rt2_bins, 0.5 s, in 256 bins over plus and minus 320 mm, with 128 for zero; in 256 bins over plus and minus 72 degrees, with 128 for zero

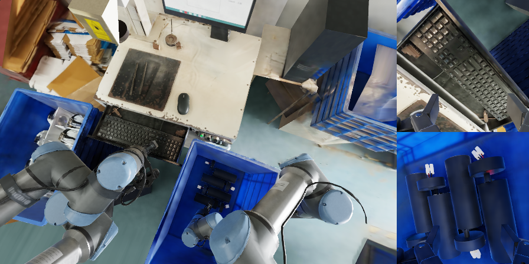R -64 -66 -275, 32 -35 -88, -75 47 -46, 71. L 198 223 174, 28 12 -95, -53 85 -5, 78. Camera 102 1 868, 24 0 -97, 0 -100 0

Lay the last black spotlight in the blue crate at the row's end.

0 154 103 174 138 125 90 47 128 128 128 128 128 128 30
